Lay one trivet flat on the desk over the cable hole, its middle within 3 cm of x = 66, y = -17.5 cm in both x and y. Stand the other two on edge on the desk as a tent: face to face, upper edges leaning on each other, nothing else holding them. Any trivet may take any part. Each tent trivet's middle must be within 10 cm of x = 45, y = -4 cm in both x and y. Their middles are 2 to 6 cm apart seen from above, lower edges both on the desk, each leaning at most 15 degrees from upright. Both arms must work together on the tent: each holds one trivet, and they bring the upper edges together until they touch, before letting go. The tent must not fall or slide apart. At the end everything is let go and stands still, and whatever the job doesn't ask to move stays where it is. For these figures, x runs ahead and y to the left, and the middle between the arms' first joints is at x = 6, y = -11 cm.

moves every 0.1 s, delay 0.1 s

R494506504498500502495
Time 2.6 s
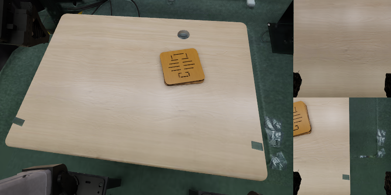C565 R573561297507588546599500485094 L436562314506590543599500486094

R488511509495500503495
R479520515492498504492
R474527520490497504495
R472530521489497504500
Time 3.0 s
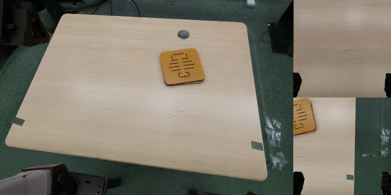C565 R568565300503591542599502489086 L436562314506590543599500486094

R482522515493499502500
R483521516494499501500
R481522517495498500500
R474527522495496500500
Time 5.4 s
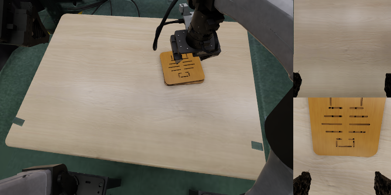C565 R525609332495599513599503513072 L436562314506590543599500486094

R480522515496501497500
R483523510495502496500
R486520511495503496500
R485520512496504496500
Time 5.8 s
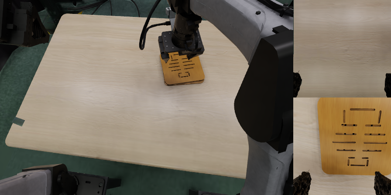C565 R517616339496599511599502513072 L436562314506590543599500486094

R487522506494503495500
R491520500492503495500
R496513497493503496500
R499511495493503495500
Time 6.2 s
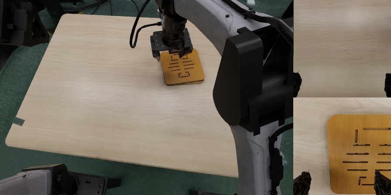C565 R512622344497599510599501512072 L436562314506590543599500486094

R501511493493504495500
R500513494493503495500
R500515493493503495500
R500514492493503495500
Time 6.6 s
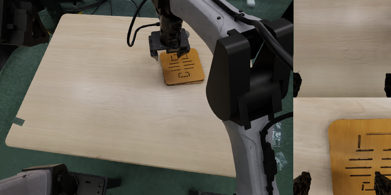C565 R511624345499600508600500510072 L436562314506590543599500486094

R500513493493503495500
R500511493493503495500
R501509492494503495500
R503507490494502495500
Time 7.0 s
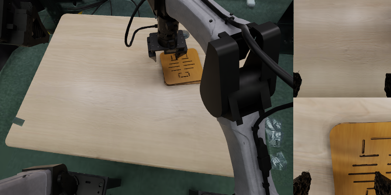C565 R510626346500600506600499508072 L436562314506590543599500486094

R504506489494501496500
R504505490495501496500
R504506491495501496500
R503505492496501497500
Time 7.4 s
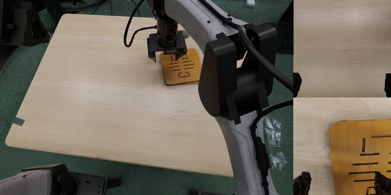C565 R510627345502600504600498507072 L436562314506590543599500486094

R502504494497501498500
R501501496
hold
hold
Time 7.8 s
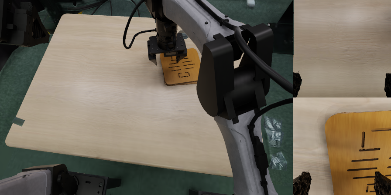C565 R511628343504600501600496506072 L436562314506590543599500486094

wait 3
R501505500
R502509498
R503512497
R503510498
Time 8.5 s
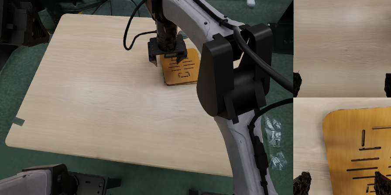C565 R511630342505600499600495506072 L436562314506590543599500486094

R501504503503500501500
R500501506505500502500
R499499506505500502500
R500501506504500502500
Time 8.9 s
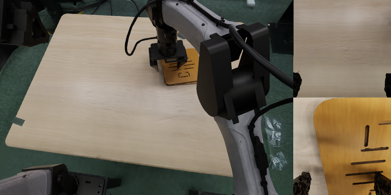C565 R512633341506600497600494506072 L436562314506590543599500486094

R499503506504500502500
R500503505503500502500
R500503505503500502500
R500503505503500502500
R500503505503500502500
R500503505503500502500
R500503505503500502500
R500503505503500502500
R500503505503500502500
R502502505503500502500
R504501505503500502500
R507501506503500502500
R509501506503500502500
R512501506503499502500
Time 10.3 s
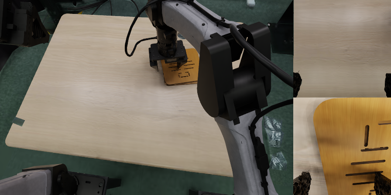C565 R512633341506600498600494506072 L436562314506590543599500486094

R517500507503500502500
R523500508503500501500
R528500510
R531500509502499499500
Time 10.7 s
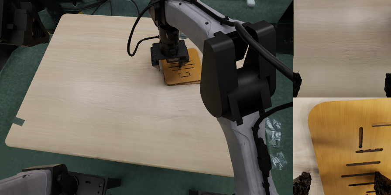C565 R514633342505600500600495506072 L436562314506590543599500486094

R533502508
R535503507502500499500
R537502507502502499500
R539501508501506499500
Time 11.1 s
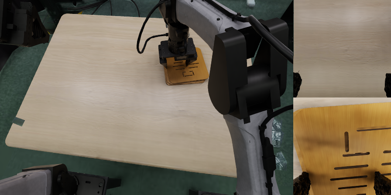C565 R521633344505600500600495505071 L436562314506590543599500486094

R540501508501508499500
R539502507501510500500
R535504505501510501500
R533506503501510502500
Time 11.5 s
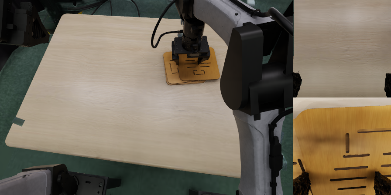C565 R532633346506600500600494496071 L436562314506590543599500486094

R533505503501512502500
R536506501500513503500
R538506500500514503500
R537507498500514502500
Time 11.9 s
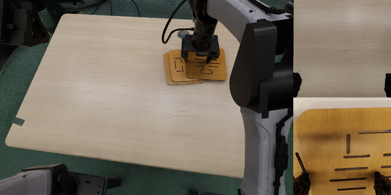C565 R540633347505600501599495486071 L436562314506590543599500486094

R534507497500513500500
R535510495499512498500
R538510493499510496500
R542510491498508496500
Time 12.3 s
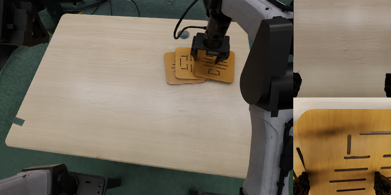C565 R547634347503600501597497475071 L436562314506590543599500486094

R545510489498506495500
R547509488498504496500
R547511486498502495500
R538509488498500495500
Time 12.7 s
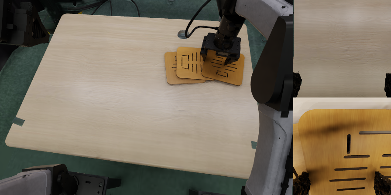C565 R556634346503600500595497468071 L436562314506590543599500486094

R535509488498498495500
R531508489498497496500
R530508489498497496500
R527507489498498496500
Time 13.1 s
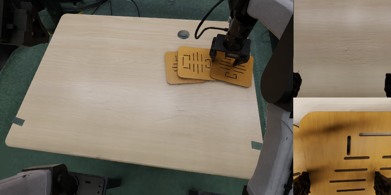C565 R563634345504600500595497468071 L436562314506590543599500486094

R525505489498499496500
R522504489498498496500
R522502489498498497500
R523502489498498497500
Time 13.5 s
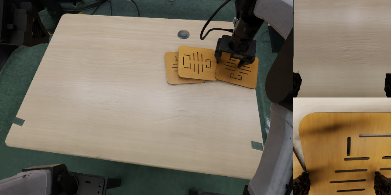C565 R567635344505600500595495468071 L436562314506590543599500486094

R522501491
R519501492
R514502494
R511502495
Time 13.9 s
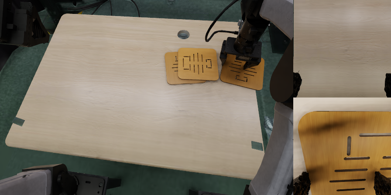C565 R571636342506600498595493468071 L436562314506590543599500486094

R510502495
R510502495
R510503495
R500500500500500500500
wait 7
R500498500
R500497500
R500492500
R500486500
R500476500
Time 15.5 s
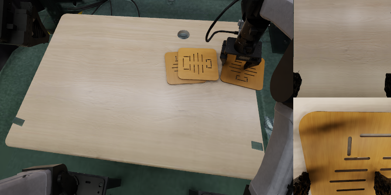C565 R571635342506600498595493469071 L436562314506590543599500486094

R500468500
R495466500501497501500
R489468499501494503500
R475473500501489504500
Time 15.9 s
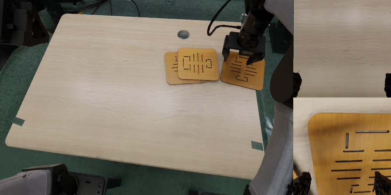C565 R571630343507600498595493469071 L436562314506590543599500486094

R462476502502485506500
R461479504503485506500
R459484505503485507500
R464487506504487507500
